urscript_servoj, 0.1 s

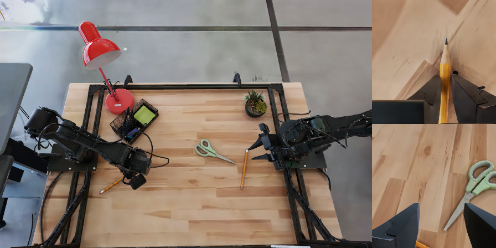R joints 10 31 33 -43 -1 -1, -40 -245 177, -15 74 -65, 98 20 0, 34. L joints -17 88 42 -43 0 -52, -64 245 15, 0 0 -100, -82 -58 0, 7. Camera -305 23 1026, 42 -2 -91, -2 -100 1
servoj([0.1756, 0.5337, 0.5832, -0.7538, -0.0129, -0.0185]) # right
rq_move(148) # right
servoj([-0.2889, 1.5395, 0.7286, -0.7591, -0.0017, -0.9040]) # left
rq_move(232) # left

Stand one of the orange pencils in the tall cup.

servoj([-0.2879, 1.4874, 0.8055, -0.8949, -0.0017, -0.9050]) # left
rq_move(255) # left
